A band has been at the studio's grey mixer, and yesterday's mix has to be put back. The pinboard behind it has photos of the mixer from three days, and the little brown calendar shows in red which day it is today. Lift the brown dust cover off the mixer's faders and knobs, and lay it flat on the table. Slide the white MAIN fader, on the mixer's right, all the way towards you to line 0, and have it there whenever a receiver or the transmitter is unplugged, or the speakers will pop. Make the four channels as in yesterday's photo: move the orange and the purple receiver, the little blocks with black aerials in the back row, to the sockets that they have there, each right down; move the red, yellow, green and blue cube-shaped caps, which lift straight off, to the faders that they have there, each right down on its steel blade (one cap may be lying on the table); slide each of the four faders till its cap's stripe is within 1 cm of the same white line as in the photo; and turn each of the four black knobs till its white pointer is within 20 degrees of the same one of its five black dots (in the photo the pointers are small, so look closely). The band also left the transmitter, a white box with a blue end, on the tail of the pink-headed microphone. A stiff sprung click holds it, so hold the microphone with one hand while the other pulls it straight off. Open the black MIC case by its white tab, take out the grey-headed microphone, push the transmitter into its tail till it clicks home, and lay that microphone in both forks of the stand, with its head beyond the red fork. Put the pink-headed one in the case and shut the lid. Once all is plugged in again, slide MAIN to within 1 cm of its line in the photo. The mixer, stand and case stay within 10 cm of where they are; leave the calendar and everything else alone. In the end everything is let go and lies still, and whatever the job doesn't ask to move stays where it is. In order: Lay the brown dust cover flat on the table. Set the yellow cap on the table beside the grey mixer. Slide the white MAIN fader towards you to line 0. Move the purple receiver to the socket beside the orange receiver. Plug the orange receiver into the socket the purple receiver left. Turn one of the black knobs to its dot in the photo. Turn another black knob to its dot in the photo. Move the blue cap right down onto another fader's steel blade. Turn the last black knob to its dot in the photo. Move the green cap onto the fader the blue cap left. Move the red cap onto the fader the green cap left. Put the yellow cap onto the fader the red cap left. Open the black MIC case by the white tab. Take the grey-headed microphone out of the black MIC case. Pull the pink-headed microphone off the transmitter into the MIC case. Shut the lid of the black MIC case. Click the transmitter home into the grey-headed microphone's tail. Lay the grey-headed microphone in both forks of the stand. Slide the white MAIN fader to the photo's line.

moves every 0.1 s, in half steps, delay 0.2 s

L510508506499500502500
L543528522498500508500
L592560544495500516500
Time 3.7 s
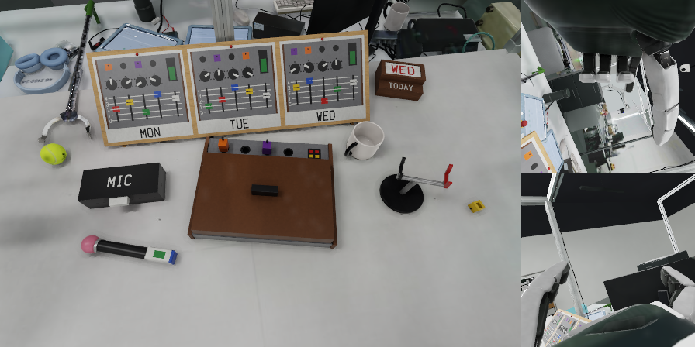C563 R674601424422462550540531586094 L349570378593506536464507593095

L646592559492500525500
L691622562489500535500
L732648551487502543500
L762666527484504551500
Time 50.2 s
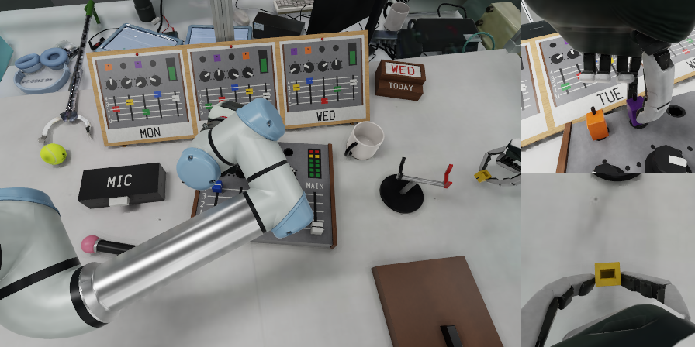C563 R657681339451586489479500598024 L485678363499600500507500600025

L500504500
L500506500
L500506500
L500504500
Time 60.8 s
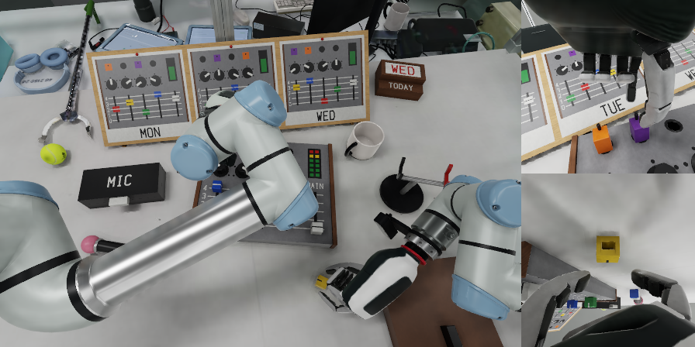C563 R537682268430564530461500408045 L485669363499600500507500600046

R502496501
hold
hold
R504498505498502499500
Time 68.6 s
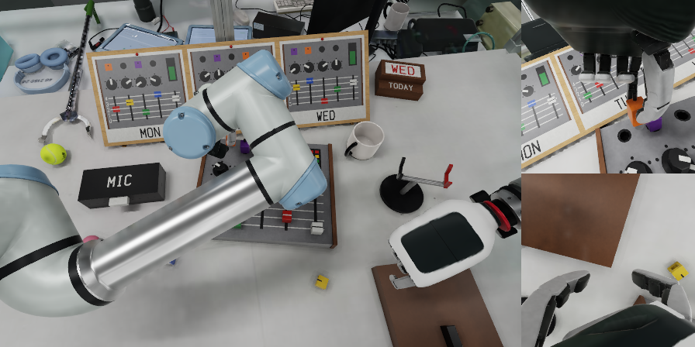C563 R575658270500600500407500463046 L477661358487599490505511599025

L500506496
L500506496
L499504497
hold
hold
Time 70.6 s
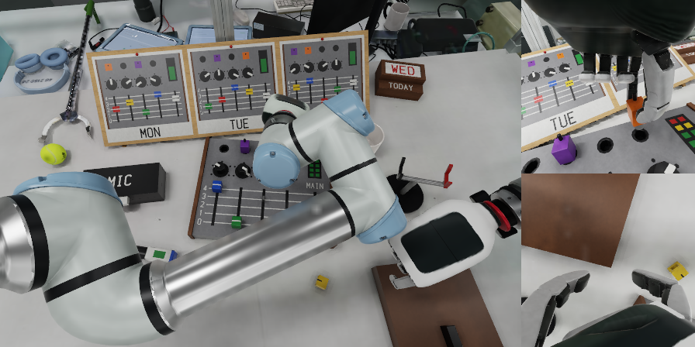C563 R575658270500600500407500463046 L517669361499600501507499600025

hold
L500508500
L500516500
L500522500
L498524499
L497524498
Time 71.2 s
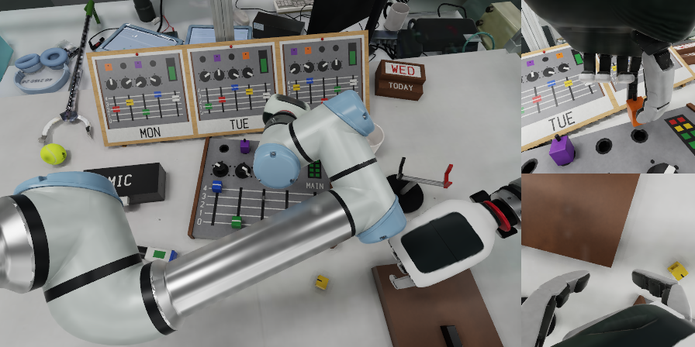C563 R575658270500600500407500463046 L518669361500600501507499600025

L497522498
L498522496
L497520498
L497518498
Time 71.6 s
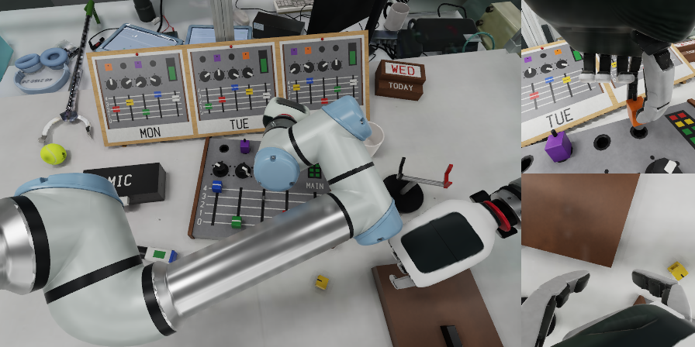C563 R575658270500600500407500463046 L518672361500600501507499600025

L495516497
L496516495
L498516496
L499514497
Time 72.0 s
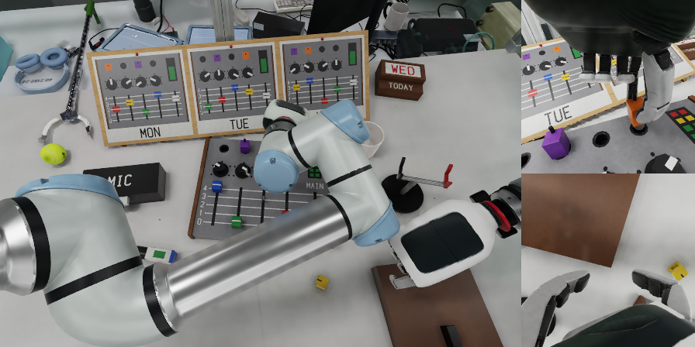C563 R575658270500600500407500463046 L518675361500600501507499600025

L498512499
L498514496
L498512496
L497512498
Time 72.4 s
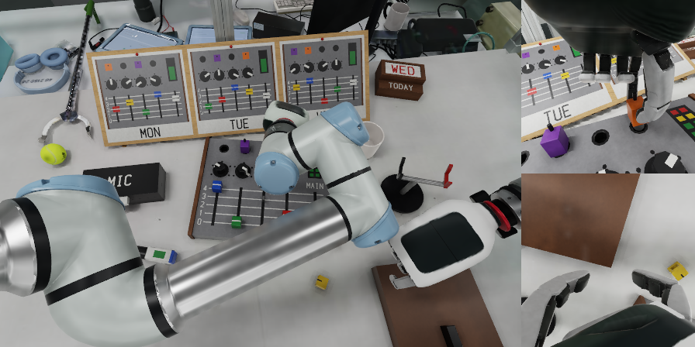C563 R575658270500600500407500463046 L518676361500600501507499600025

L497512498
L497512498
L497512498
L497510498
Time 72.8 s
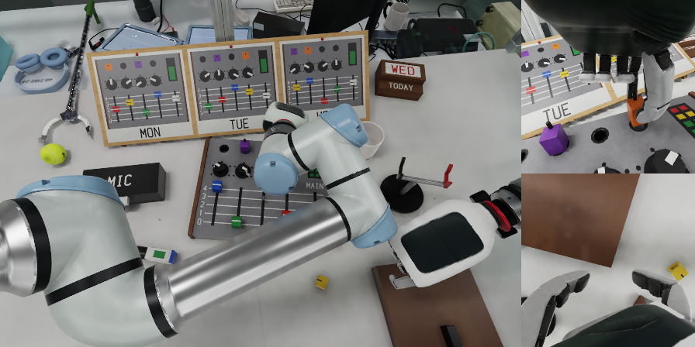C563 R575658270500600500407500463046 L518677361500600501507499600025

L497510498
L497512498
L497512498
L497512498
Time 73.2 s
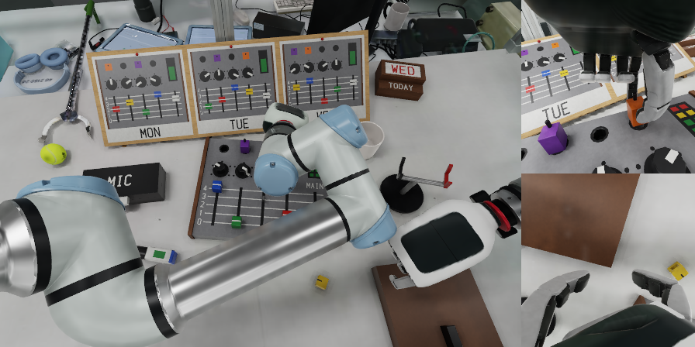C563 R575658270500600500407500463046 L518677361500600501507499600025

L497510498
L497508498
L497506498
L497504498
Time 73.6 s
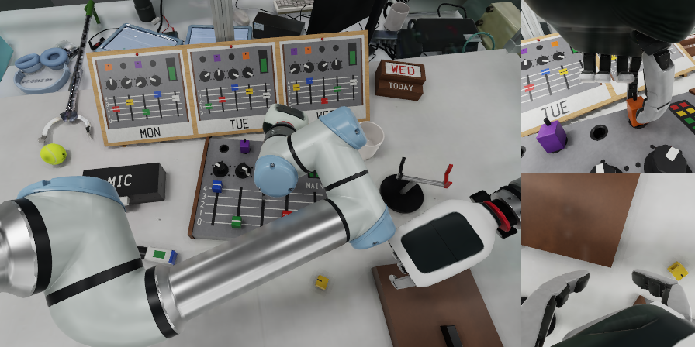C563 R575658270500600500407500463046 L518678361500600501507499600025

L497504498
L497502498
hold
hold
hold
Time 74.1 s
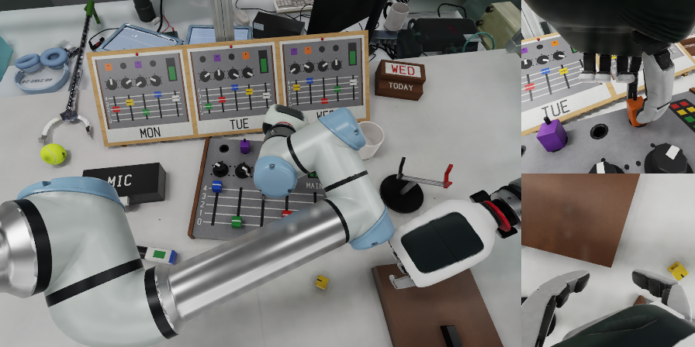C563 R575658270500600500407500463046 L518679361500600501507499600025

hold
L498502499501498503533
L498500499501500503533
L503500499500500500520
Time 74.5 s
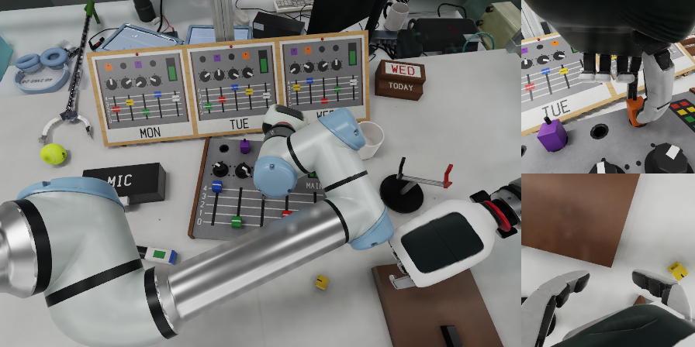C563 R575658270500600500407500463046 L517679361499600501507499600027

L509494501499502497506
hold
L498500503
hold
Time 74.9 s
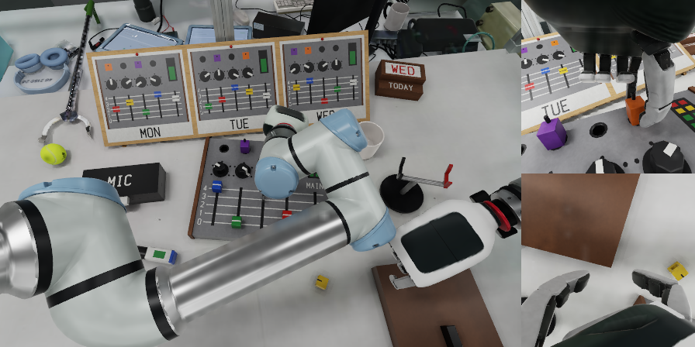C563 R575658270500600500407500463046 L518679360499600501507499600046

L501486503
L501474503
L500472500
L503472499
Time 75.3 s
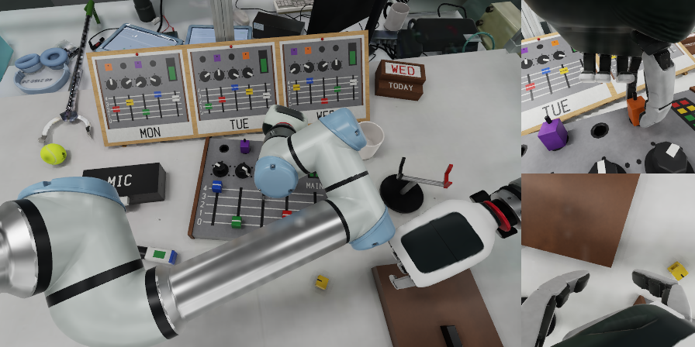C563 R575658270500600500407500463046 L517678361499600501507499600046

L503470499
L500474500
L503470499
L503470499
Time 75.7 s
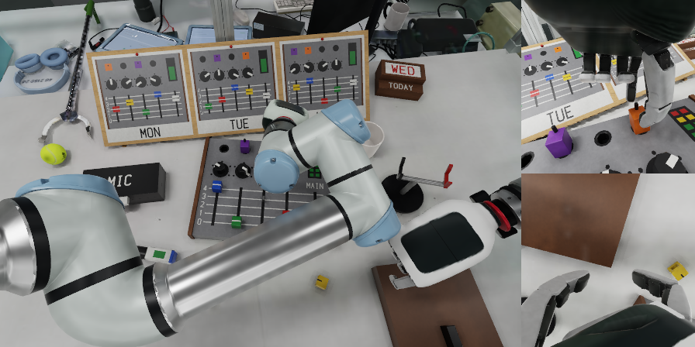C563 R575658270500600500407500463046 L517673361499600501507499600046

L503472499
L502484501
L503494499
hold
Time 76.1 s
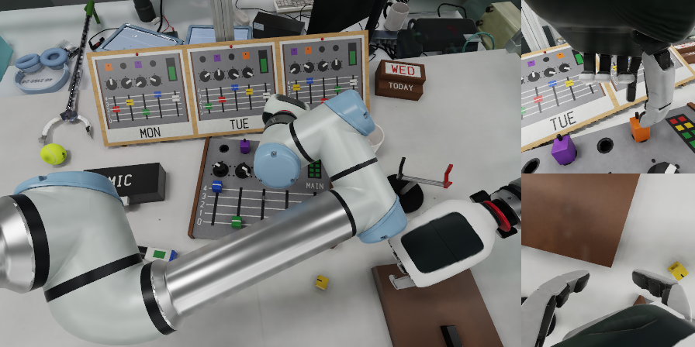C563 R575658270500600500407500463046 L517669361499600501507499600046

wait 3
L502492489500504500500
L501474463500512500500
L497458441498520499500
L492466438497520501500
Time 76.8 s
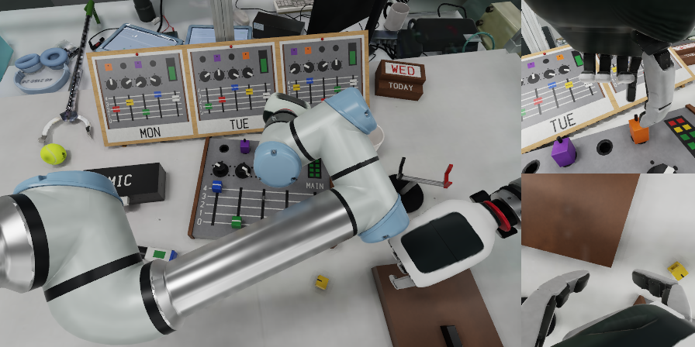C563 R575658270500600500407500463046 L518667360499600501508499600046

L493484464497512501500
L496502486
L498506496
L498506499
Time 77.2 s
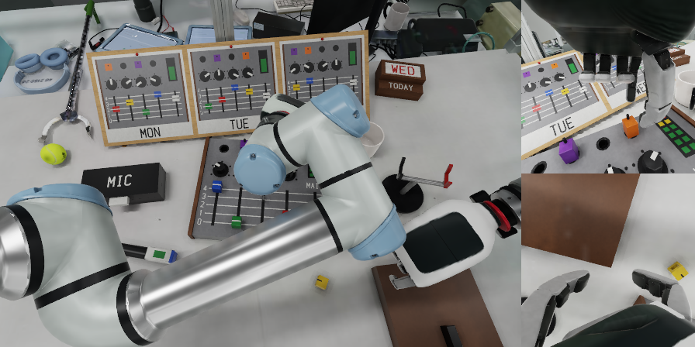C563 R575658270500600500407500463046 L518661352500600500518500598046

L498506499
L498506499
L498504499
L498504499
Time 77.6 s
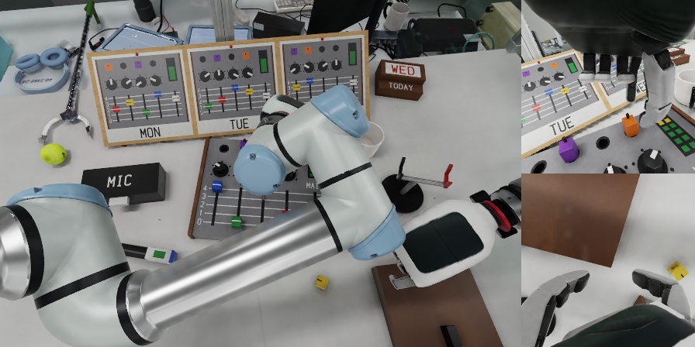C563 R575658270500600500407500463046 L517661352499600500518500598046

hold
hold
L499516478500506500500
L495544441500520500500
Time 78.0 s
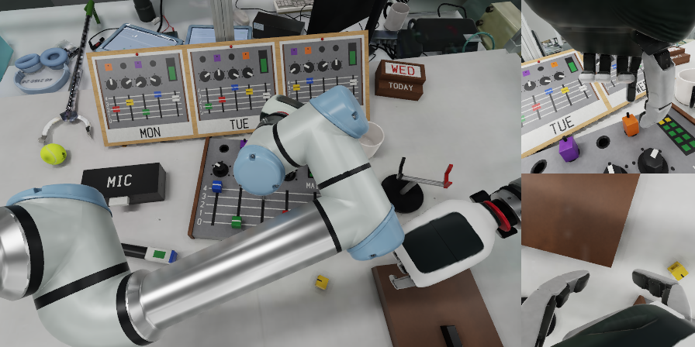C563 R575658270500600500407500463046 L517661352499600500518500598046

L490554425500524500500
L491536451500518500500
L497512485
hold
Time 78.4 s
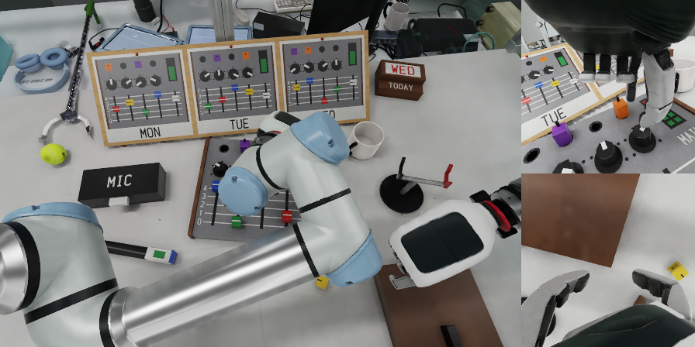C563 R575658270500600500407500463046 L516668343500600500528500596046

L498498503
L498498503
L498498503
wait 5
L500512500
L500524500
L500534500
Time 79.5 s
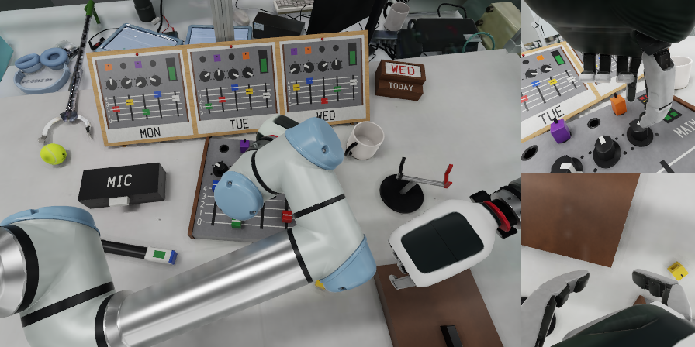C563 R575658270500600500407500463046 L516669342500600500529500596047

L501536494
L501536494
L501528494
L502526497
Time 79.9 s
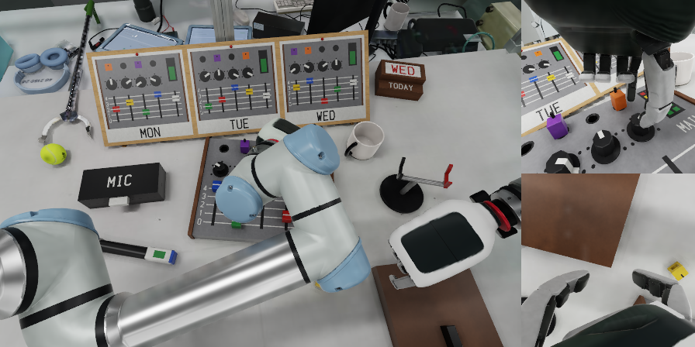C563 R575658270500600500407500463047 L516673342500600500529500596047

L502524497
L500524496
L500518496
L500510496
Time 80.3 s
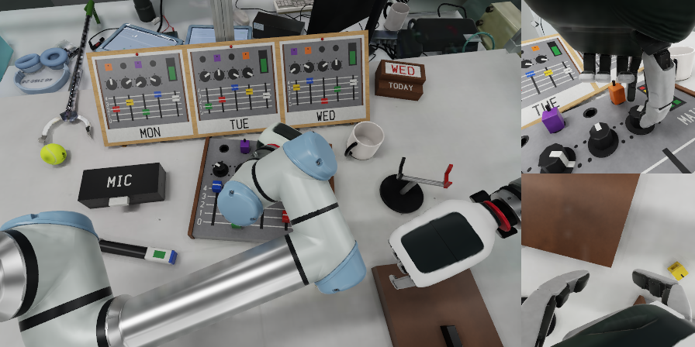C563 R575658270500600500407500463047 L516677342500600500529500596047

L500508496
L501504494500500500491
L501504494500500500491
L503502495498500499483
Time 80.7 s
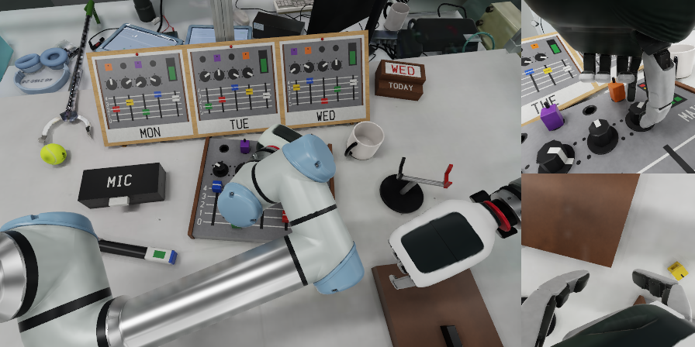C563 R575658270500600500407500463047 L516679342500600500529500596047

L502504497497500501483
L502502497497500501483
L501500498500500500484
L499500497500500500485
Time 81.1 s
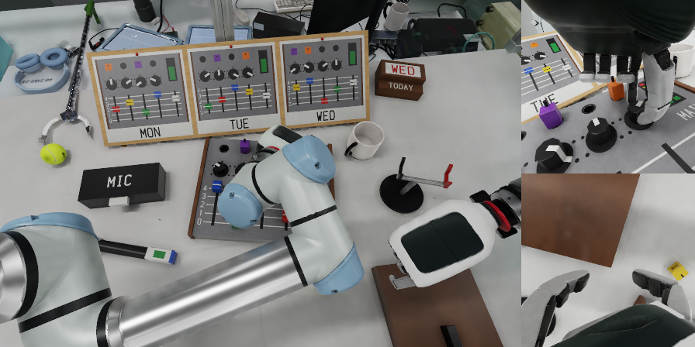C563 R575658270500600500407500463047 L516679342500600500529500596029

L501500498500500500491
L500500500500500500491
L500500500500512500491
L500498500500524500490
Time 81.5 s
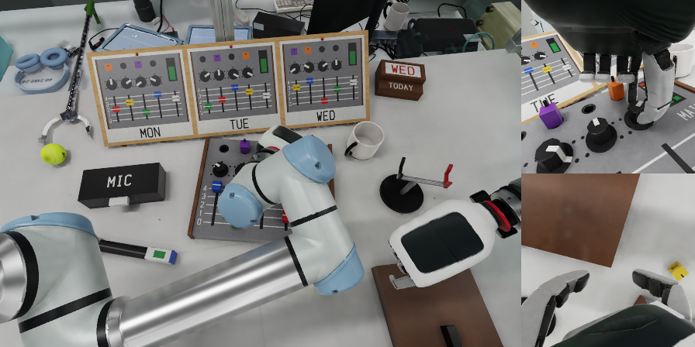C563 R575658270500600500407500463047 L516679342500600500529500596028

L500498500500534500490
L498500499500534500490
L499500502500534500490
L499500502500534500490
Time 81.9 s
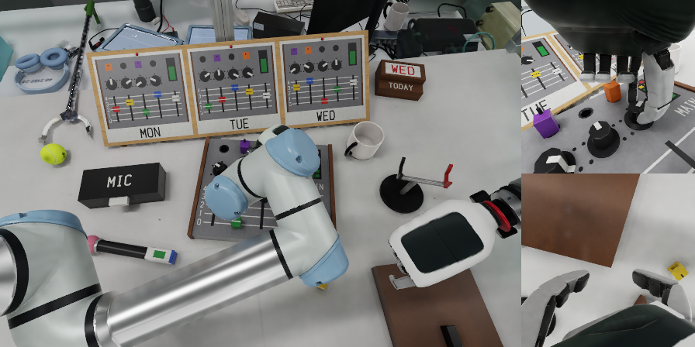C563 R575658270500600500407500463047 L516679342500600500543500591028

L499500502500534500490
L498500503500534500490
L498500503500534500490
L498500503500534500490
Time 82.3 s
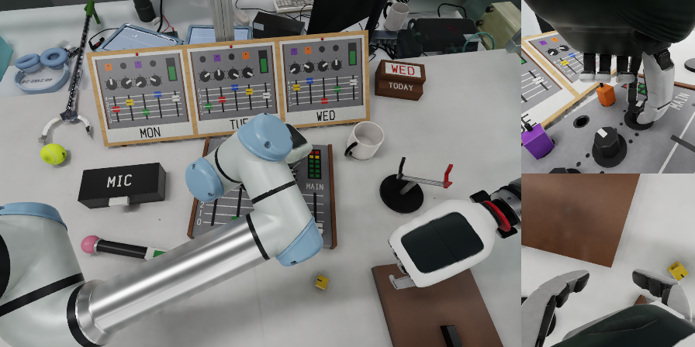C563 R575658270500600500407500463047 L516679342499600500561500579029

L498500503500534500490
L498500503498534499490
L498500503498534499490
L496500502500532500490
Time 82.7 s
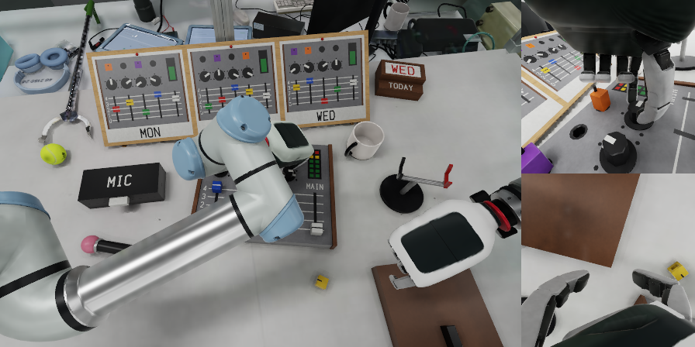C563 R575658270500600500407500463047 L516679342499600500576501565029

L496500502500532500490
L496500502500534500490
L498500503500534500490
L498500503500534500490
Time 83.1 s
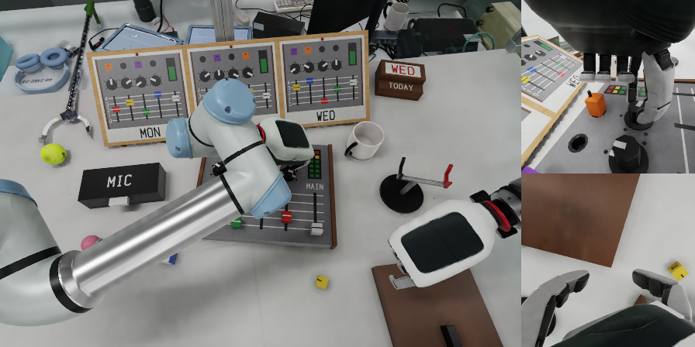C563 R575658270500600500407500463047 L516679342500600500588500547029

L498500503500528500490
L498500503500524500490
L498500503500518500490
L498500503500516500490
